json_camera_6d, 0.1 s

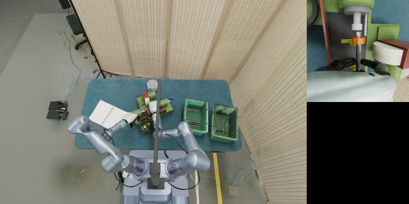R -13 45 1434, -12 18 98, -39 -91 12, 9, tips 1 107 99, -20 120 129, -26 79 87, -42 75 79, -59 69 78. L -132 169 1322, 37 60 70, 54 -76 36, 44, tips 4 87 123, 21 126 146, 30 69 105, 44 68 91, 58 62 77. Camera 1407, -2 -48 -88
{"right": {"position": [-0.013, 0.045, 1.434], "rotation": [-0.915, 0.361, -0.181, -0.385, -0.915, 0.124], "gripper": 0.009, "thumb": [0.001, 0.107, 0.099], "index": [-0.020, 0.120, 0.129], "middle": [-0.026, 0.079, 0.087], "ring": [-0.042, 0.075, 0.079], "little": [-0.059, 0.069, 0.078]}, "left": {"position": [-0.132, 0.169, 1.322], "rotation": [-0.751, -0.248, 0.612, 0.544, -0.757, 0.361], "gripper": 0.044, "thumb": [0.004, 0.087, 0.123], "index": [0.021, 0.126, 0.146], "middle": [0.030, 0.069, 0.105], "ring": [0.044, 0.068, 0.091], "little": [0.058, 0.062, 0.077]}}

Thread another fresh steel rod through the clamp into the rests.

{"right": {"position": [-0.012, 0.046, 1.437], "rotation": [-0.916, 0.360, -0.178, -0.384, -0.915, 0.125], "gripper": 0.000, "thumb": [0.001, 0.107, 0.099], "index": [-0.020, 0.119, 0.129], "middle": [-0.026, 0.079, 0.087], "ring": [-0.042, 0.075, 0.079], "little": [-0.059, 0.069, 0.078]}, "left": {"position": [-0.132, 0.169, 1.322], "rotation": [-0.751, -0.250, 0.611, 0.545, -0.757, 0.360], "gripper": 0.052, "thumb": [0.003, 0.087, 0.123], "index": [0.021, 0.126, 0.146], "middle": [0.030, 0.069, 0.105], "ring": [0.044, 0.068, 0.091], "little": [0.058, 0.062, 0.077]}}
